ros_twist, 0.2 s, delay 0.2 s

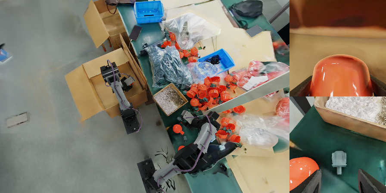R 340 56 366, -34 47 -81, 82 58 -1, 44. L 81 522 195, 56 39 -73, 32 -92 -24, 60. Camera 46 42 1336, 10 26 -96, 94 -35 0

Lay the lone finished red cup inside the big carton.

right_twist: {linear: {x: 0.000, y: 0.000, z: 0.000}, angular: {x: 0.00, y: 0.00, z: 0.00}}
right_gripper: {position: 0.043}
left_twist: {linear: {x: 0.000, y: 0.000, z: 0.002}, angular: {x: 0.01, y: -0.01, z: 0.00}}
left_gripper: {position: 0.019}
